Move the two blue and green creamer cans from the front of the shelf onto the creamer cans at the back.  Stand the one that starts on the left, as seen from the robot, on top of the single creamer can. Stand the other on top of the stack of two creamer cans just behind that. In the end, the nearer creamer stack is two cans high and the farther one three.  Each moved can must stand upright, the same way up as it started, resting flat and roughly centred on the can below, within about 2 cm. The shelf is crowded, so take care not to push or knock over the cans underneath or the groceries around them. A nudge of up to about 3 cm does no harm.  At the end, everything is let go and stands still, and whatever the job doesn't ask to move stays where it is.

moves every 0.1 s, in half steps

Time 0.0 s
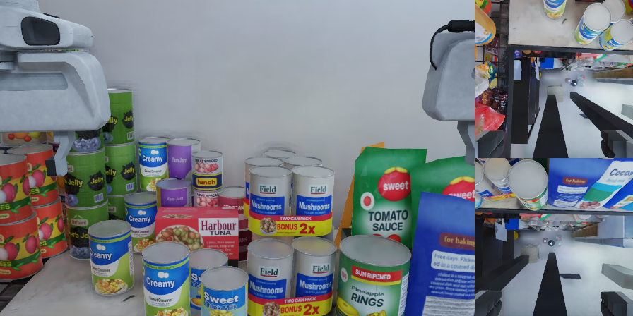C514 R573526353501600502600499500078e571442237 L445530353502600498600498503078e446441240

L501510515503492503500
L502518530505484508500
L503534550508478513500
L504538561509474516500
L501526545509482512500
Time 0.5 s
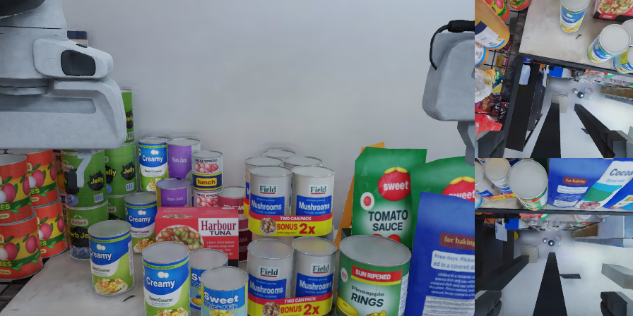C514 R573526353501600502600499500078e571442237 L446536363493600504598506520078e449438251

L501526543509484512500
L501528551510478514500
L504534554508482513500
L505536557509486512500
L499530557512486513500
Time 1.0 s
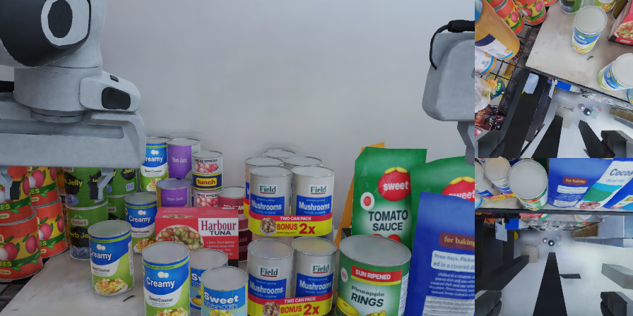C514 R573526353501600502600499500078e571442237 L447542374483598510593512534078e452435265

L503538563514486516500
L504528542507490509500
L500522542512496509500
L499524549517500511500
L506542566519502511500
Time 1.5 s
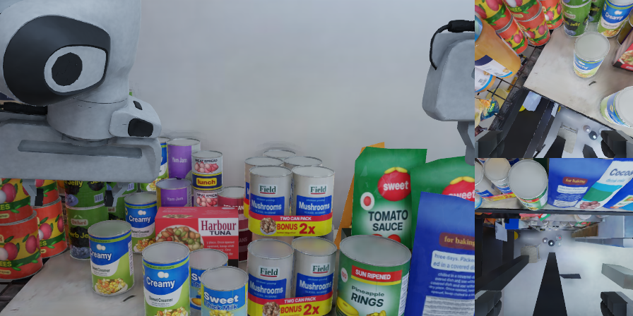C514 R573526353501600502600499500078e571442237 L448551388472593522589517542078e450436282

L503534546511500506500
L498522546518500504500
L503524550526502505500
L507538556526504505500
L502542560524504504500
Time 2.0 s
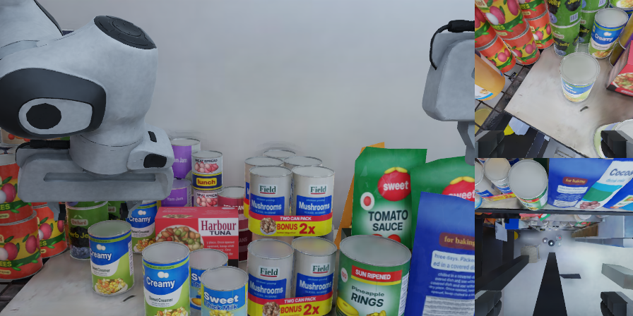C514 R573526353501600502600499500078e571442237 L448559401469587538589513543078e444440298

L501530562530502505500
L504526548526502503500
L505528540521502501500
L502518537519500500500
L502518535519502500500
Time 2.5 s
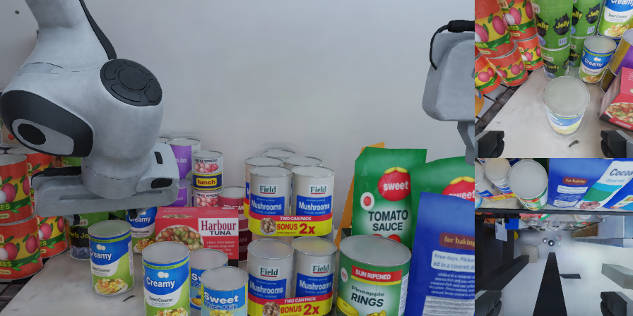C514 R573526353501600502600499500078e571442237 L449564412468576556590506543078e441445310

L503520527515502501500
L501512522513500500500
L500508517510500502500
L503510516508500501500
L503512516509500499500
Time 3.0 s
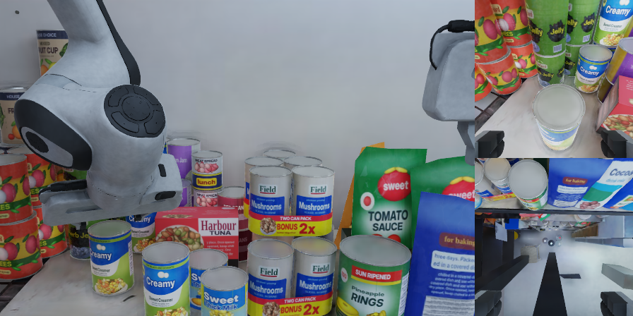C514 R573526353501600502600499500078e571442237 L449567417468570563590503543078e440448315

L501510515509500499500
L501508515508500501500
L502508511506500500500
L504506508
L501504503
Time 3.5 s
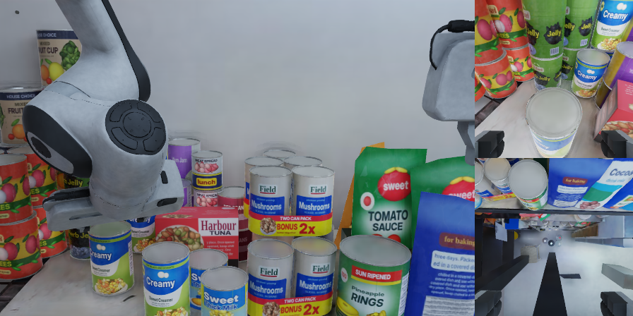C514 R573526353501600502600499500078e571442237 L450569419468567567590501543078e440450318

hold
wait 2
L492508516
L487516529
L481526540
L483526534
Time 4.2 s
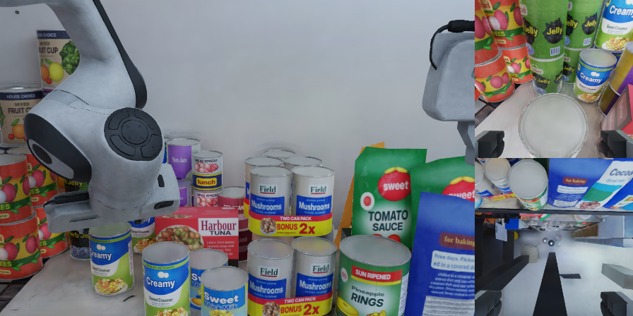C514 R573526353501600502600499500078e571442237 L447572425467567567590500544078e438453322

L488518528
L493516519
L495518513
L494518511
L495512509
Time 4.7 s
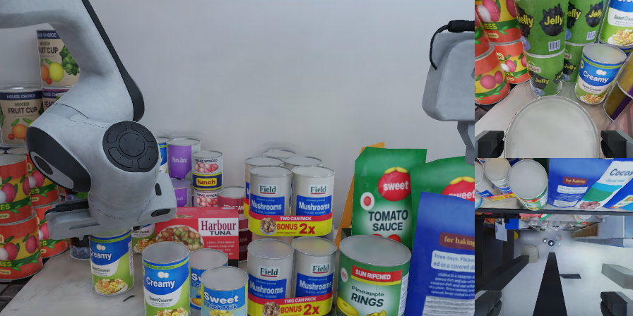C514 R573526353501600502600499500078e571442237 L445577429468567567590501543078e436458327

L495508507
L497510508
L495514509
L495514509
L496508505
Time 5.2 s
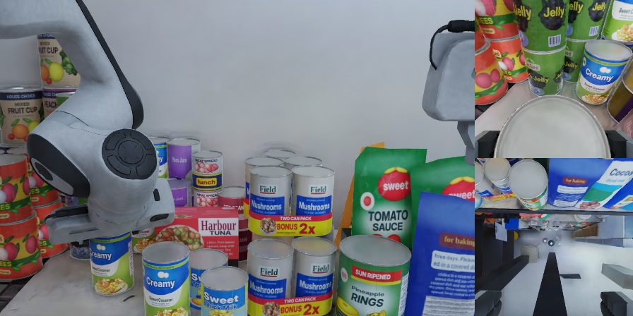C514 R573526353501600502600499500078e571442237 L444580431468567567590500543078e435460329

hold
L500498500500500500460
L500498500500500500460
L500498500500500500460
L500498500500500500460
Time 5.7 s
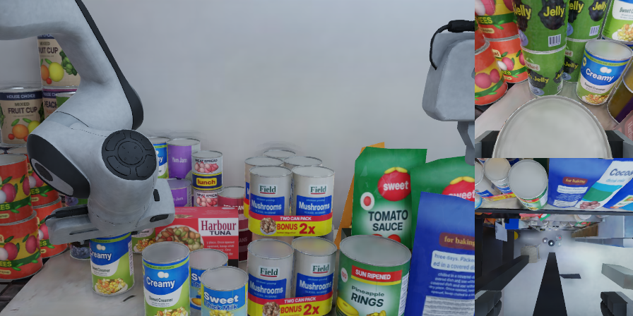C514 R573526353501600502600499500078e571442237 L444580431468567567590500543074e435460329

L500498500500500500460
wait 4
L500484506
L499468515
L497436533
L496416545
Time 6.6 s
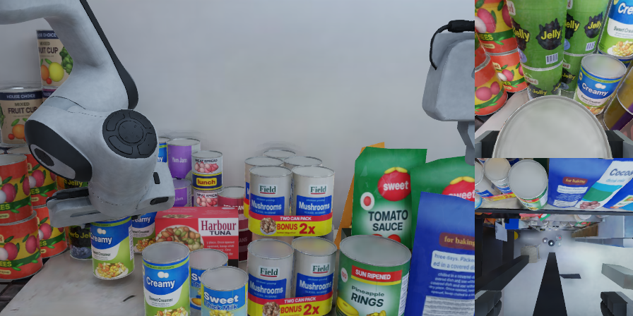C514 R573526353501600502600499500078e571442237 L444571435468567567590500543074e436458327

L499404555
L501404556
L509414565
L513418571499502502490
L516450567
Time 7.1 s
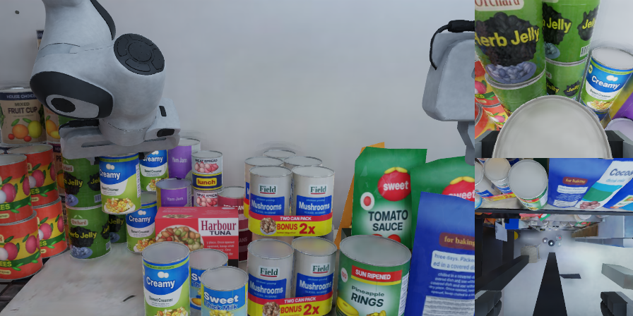C514 R573526353501600502600499500078e571442237 L446547451468567567591500543074e437455324

L512482555
L507504545
L505498538
L504490531
L503496520
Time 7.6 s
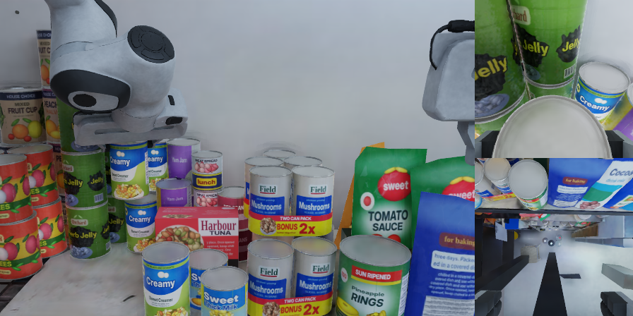C514 R573526353501600502600499500078e571442237 L448545460468567567591501542074e437460329

L503504516
L500504517
L501502520
L501502520
L502504518
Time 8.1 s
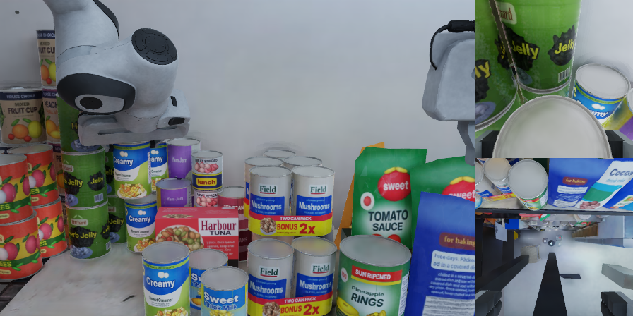C514 R573526353501600502600499500078e571442237 L448546464468567567591501542074e437462331

L501502515
L501502509
L501500504
hold
hold
hold
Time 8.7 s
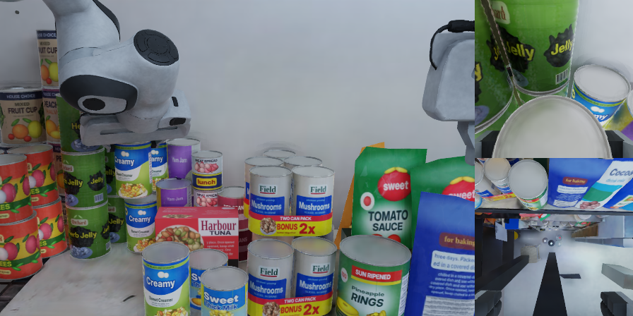C514 R573526353501600502600499500078e571442237 L448547465468567567591501543074e437464332

hold
hold
hold
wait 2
L502506511
L503512520500502500490
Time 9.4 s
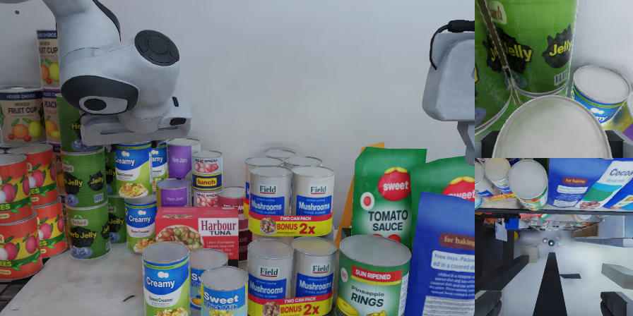C514 R573526353501600502600499500078e571442237 L448547466468567567590501543074e437464333

L503514522
L503512516
L502508511
L505508510
L503512510
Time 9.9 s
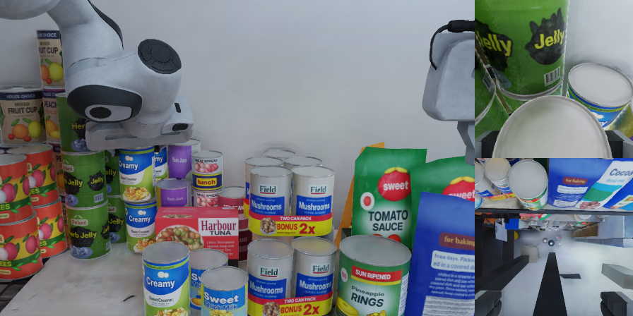C514 R573526353501600502600499500078e571442237 L449550470469567567591501542074e437469336

L502510507
L500510506
L499506502
L500504500
L500504500500500500514
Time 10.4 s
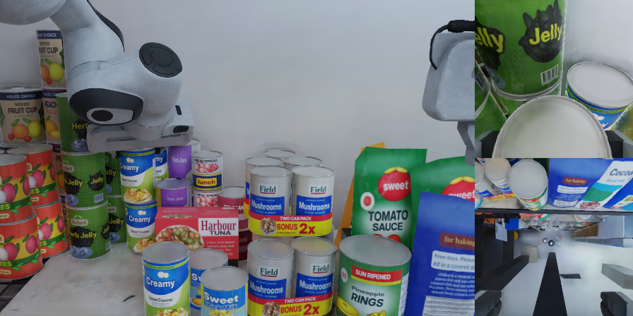C514 R573526353501600502600499500078e571442237 L449551471468567567591501542074e437470337

L500504500500500500506
L500504500500500500506
L500504500500500500505
L501506498
L501506498
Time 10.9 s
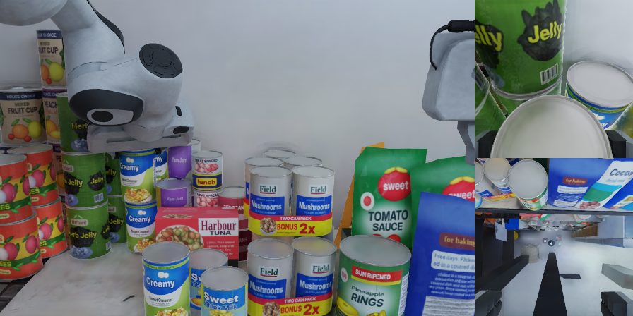C514 R573526353501600502600499500078e571442237 L449552471468567567591501542077e437470337

hold
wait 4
L507492486
L514484473
L521476452
L522474444
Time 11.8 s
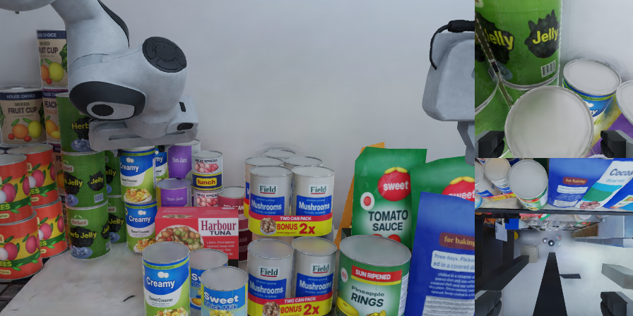C514 R573526353501600502600499500078e571442237 L452549465469567567591500542077e439465333

L524494434
L523508432502498501500
L521518435504496501500
L522518440503496503500
L522520440503498503500
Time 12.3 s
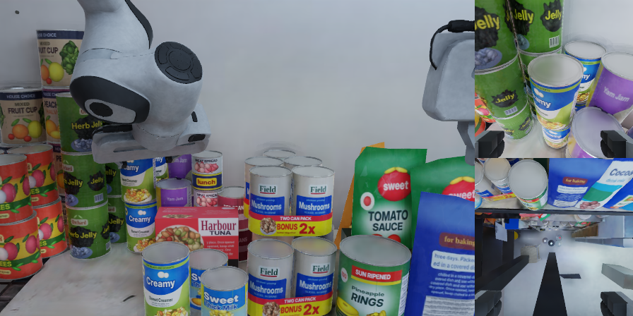C514 R573526353501600502600499500078e571442237 L459552449467566568590500543077e443456326

L521524435503498503500
L511514457
L515512459504498501500
L520516450504498501500
L525526430505496504500
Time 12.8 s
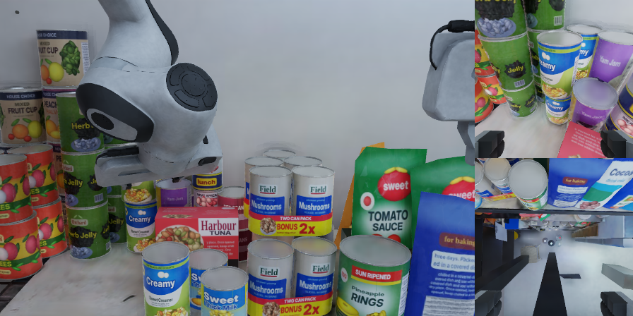C514 R573526353501600502600499500078e571442237 L464557435465564569590500545077e446452321

L518510456503496503500
L516510461504498501500
L515516452504498501500
L525524430
L523510455
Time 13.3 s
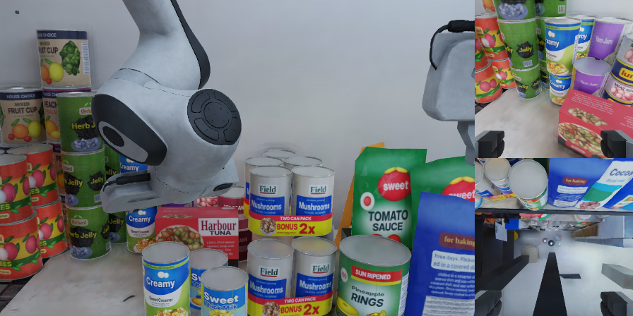C514 R573526353501600502600499500078e571442237 L469562422463561570589500546077e450449316

L517508459503498503500
L515516452503496503500
L527524431505496504500
L523510455
L512508466
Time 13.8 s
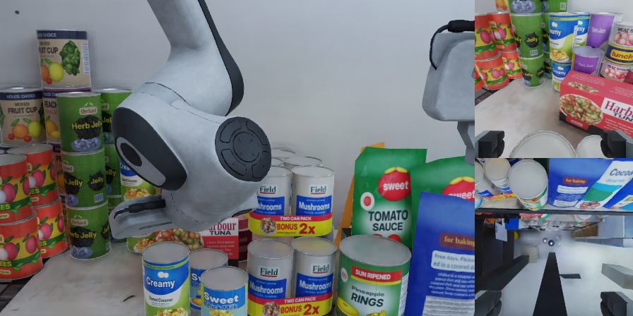C514 R573526353501600502600499500078e571442237 L475566410461558571588501548077e453447313

L508510467502498501500
L515514459
L517508466
L511506476
L501502485
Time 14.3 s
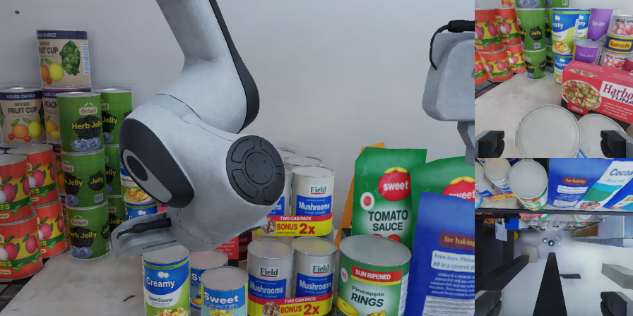C514 R573526353501600502600499500078e571442237 L477569403460558571587500549077e455446311

L505502487501498503500
L505502485
L506504483
L505504485
L505500487
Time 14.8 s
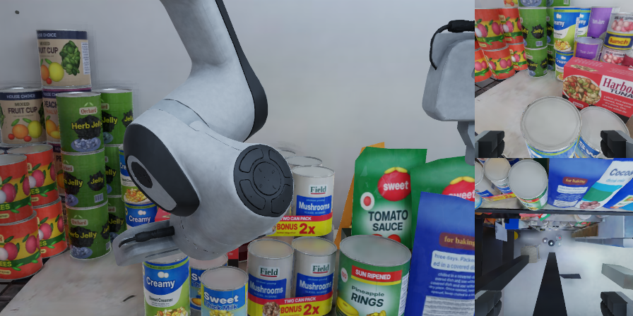C514 R573526353501600502600499500078e571442237 L479570399459557571587501549077e455446311

L505500487502498501500
L503500492
hold
hold
hold
L491504514
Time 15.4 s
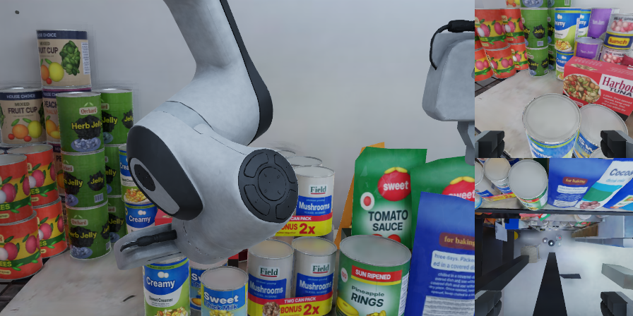C514 R573526353501600502600499500078e571442237 L479570398459556572587500550077e456446311

L482508526
L476518536
L480524533
L489520524
L494516517
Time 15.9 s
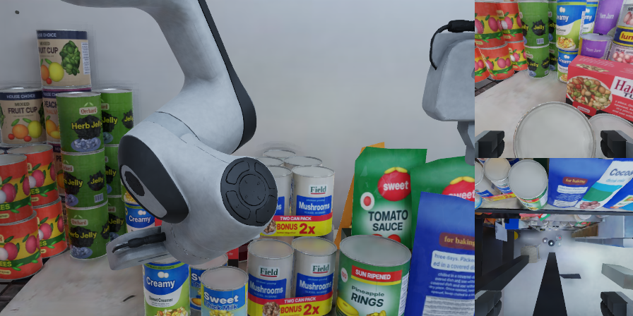C514 R573526353501600502600499500078e571442237 L474574405458556571587501550077e454449317

L495516513
L494516511
L495514507
L497510508
L497510508
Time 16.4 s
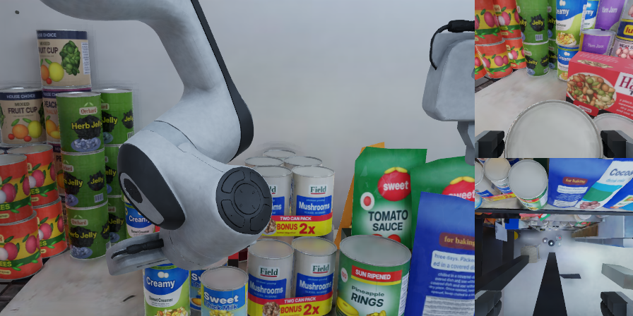C514 R573526353501600502600499500078e571442237 L473577407458557571587501550077e454451319

L497514509
L495512509
L498506506
hold
L500500500500502500460
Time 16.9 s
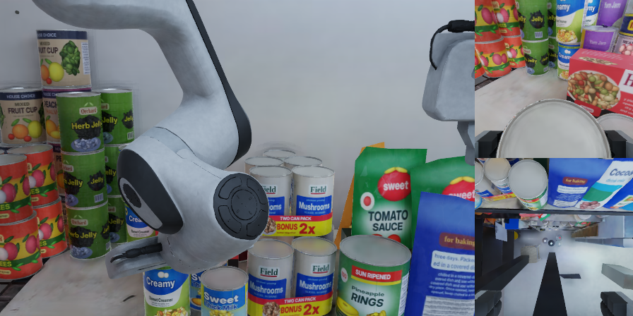C514 R573526353501600502600499500078e571442237 L472579408458557571587501550074e454453321

L500500500500502500460
L500502500500500500460
L500502500500500500460
L500502500500500500460
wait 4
L494488506
L486474514500498500490
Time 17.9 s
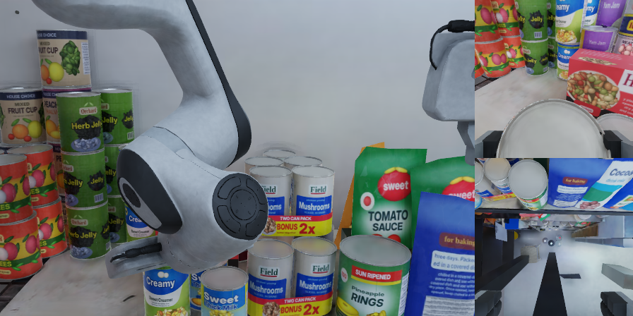C514 R573526353501600502600499500078e571442237 L472579408459557571587501550071e454453321

L474442531500494500490
L469414546502492501490
L473398556500494500490
L479404558499494502490
L484408562
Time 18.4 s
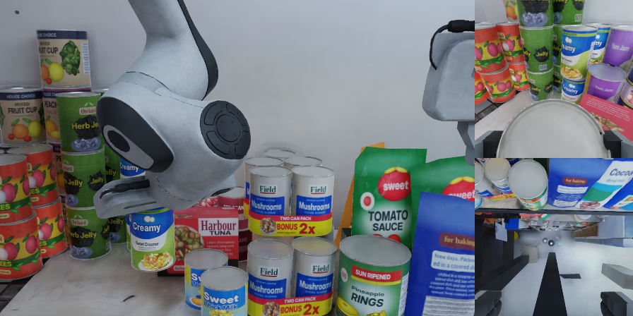C514 R573526353501600502600499500078e571442237 L465559422454556569584501555071e450448315

L489406566500494500490
L493406568
L494404570500496500490
L500408572
L503410573500496500490
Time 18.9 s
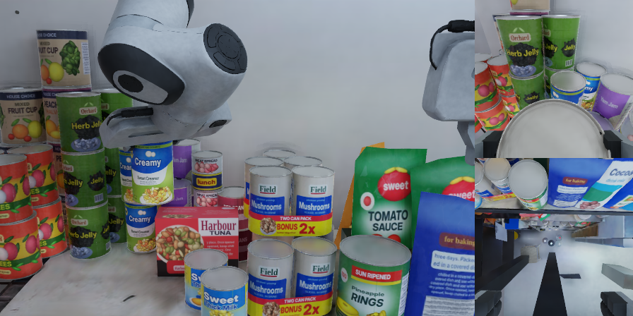C514 R573526353501600502600499500078e571442237 L463537439452556567581500558071e449447314

L504414578
L503414580497496501490
L502420584
L500424589500496500490
L497446584502496501490
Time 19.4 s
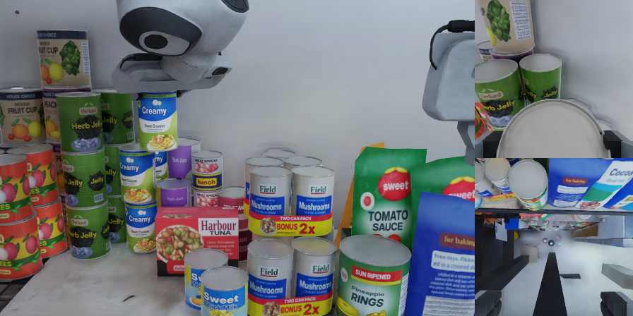C514 R573526353501600502600499500078e571442237 L462520458450556566580501560071e449452321

L496462575500494500490
L499468568
L501472543
L497482537502498501490
L496494535
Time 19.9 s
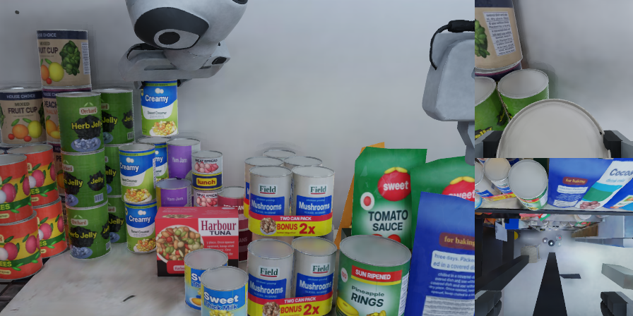C514 R573526353501600502600499500078e571442237 L461516473447556564577501563071e450462331

L494494545500496500490
L495492537
L499486527
L502484518
L499488515502498501490
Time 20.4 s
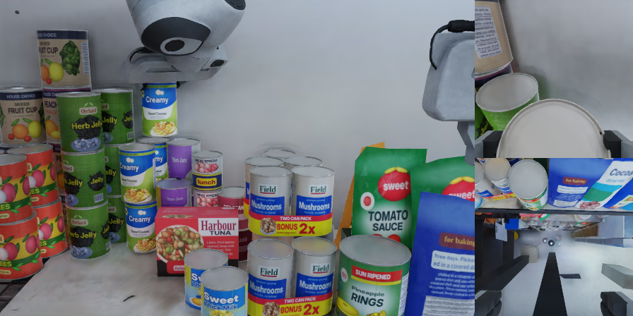C514 R573526353501600502600499500078e571442237 L459518480446557562576501565071e450469337

L498492512
L502492513
L502492513
L499492515
L498490510
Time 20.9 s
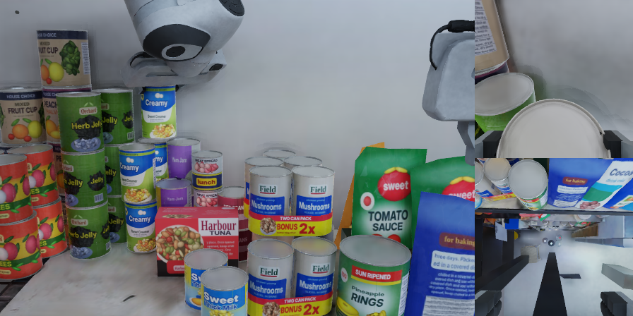C514 R573526353501600502600499500078e571442237 L458520484445556562575501566071e451473340

L502488507
L504484501
L504482501
L502484501
L502484501
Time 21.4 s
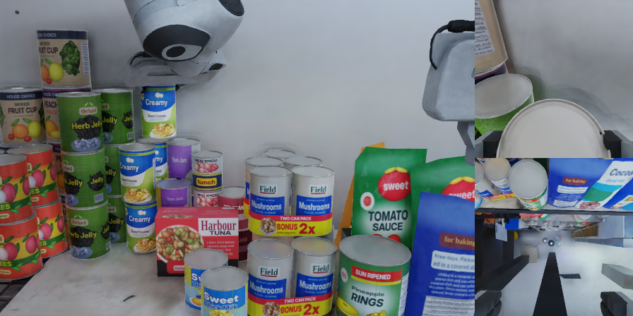C514 R573526353501600502600499500078e571442237 L458519484446556562576501565071e451473340

L503488499
L503496499
hold
hold
hold
hold
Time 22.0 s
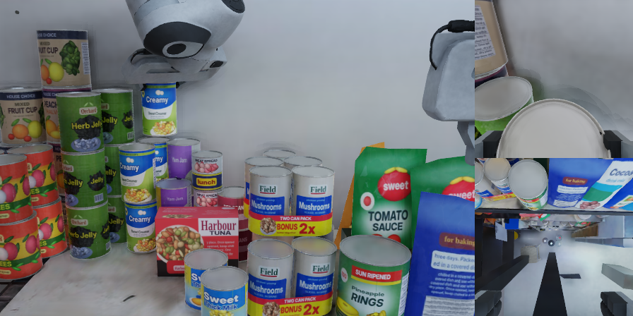C514 R573526353501600502600499500078e571442237 L459518484446556562576501565071e451473340

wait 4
L492504510505498504490
L486508516508498507490
L486510521508498507490
L492512516507500505490
L493506514505500504490
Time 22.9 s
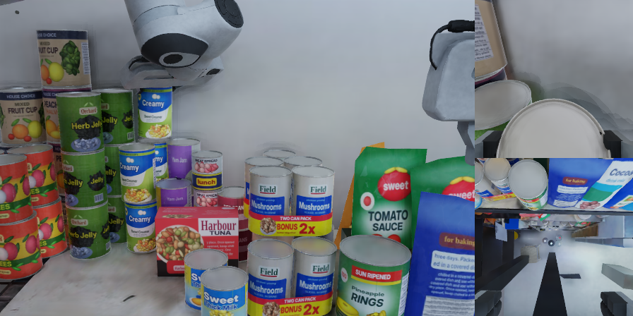C514 R573526353501600502600499500078e571442237 L456520487442551564575501566071e452476342

L493508512505500504490
L493510512
L495512509503502503490
L497510508
L499506504
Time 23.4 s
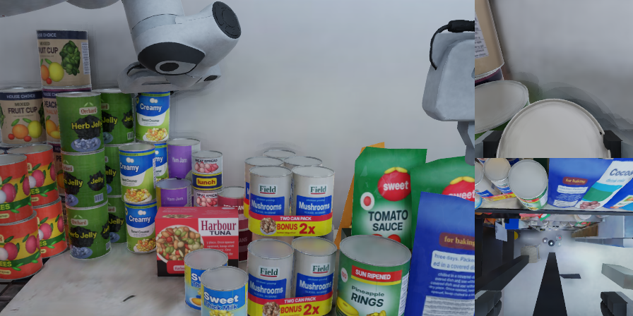C514 R573526353501600502600499500078e571442237 L455522489442548565575501566071e452478343

L501504503
L501504503502500501514
L501504503502500501508
L501504503502500501508
L499504502500500500506
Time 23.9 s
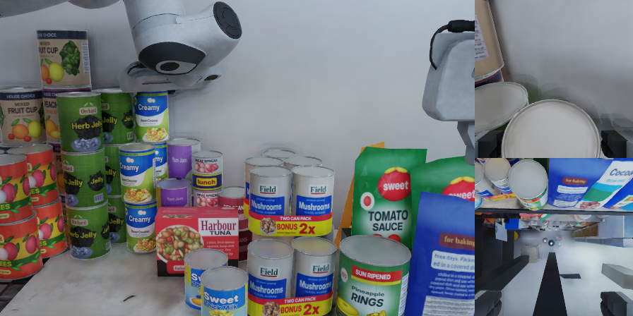C514 R573526353501600502600499500078e571442237 L455521489441548566575501566078e452478343

L499508502
L499506502
hold
hold
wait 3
L508496490
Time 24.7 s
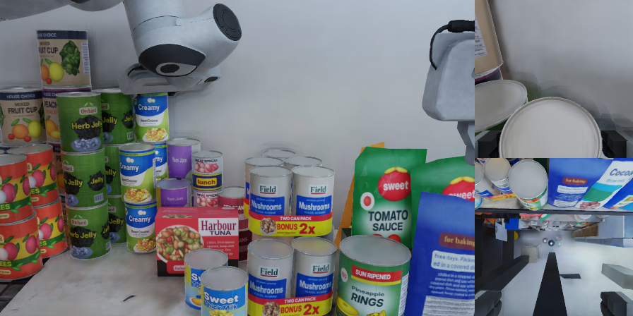C514 R573526353501600502600499500078e571442237 L455522489442548566575501566078e453478343

L516492480
L527486465
L532482458
L534478448497504497500
L531474443496508494500
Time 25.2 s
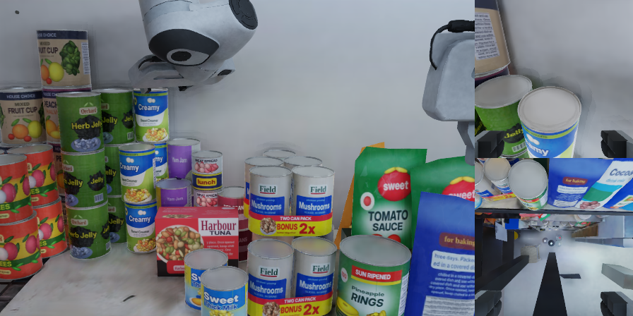C514 R573526353501600502600499500078e571442237 L463518480444550566577501564078e454469337

L517482459496506494500
L513482458491508495500
L520484452488512491500
L523472442488514491500
L515472448491512495500
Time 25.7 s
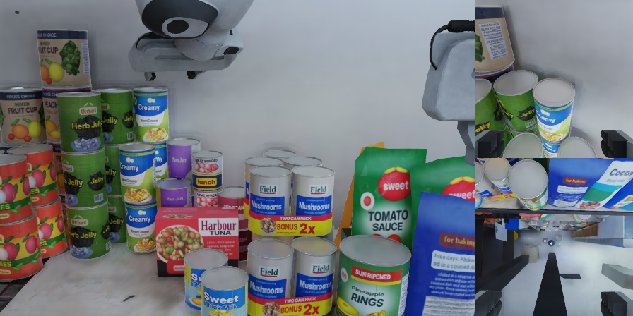C514 R573526353501600502600499500078e571442237 L468511468453558567582501557078e451457326

L514490462491510495500
L510494472493508495500
L506488477495506496500
L506490479497504497500
L504496484497504497500
